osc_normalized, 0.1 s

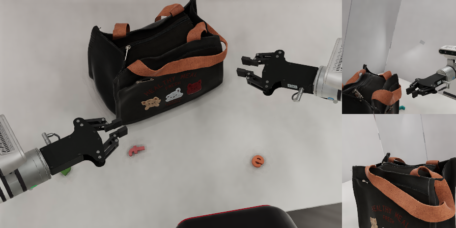R 408 -143 133, 47 81 -35, 82 -55 -16, 22. L 312 116 205, 33 -92 -23, -90 -38 23, 14. Camera 100 59 1038, 26 -4 -97, -17 -99 0

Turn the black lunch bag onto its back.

[0.009, 0.018, -0.017, 0.000, 0.000, 0.000, 0.30, 0.034, -0.013, 0.027, 0.079, 0.039, 0.050, 0.59]
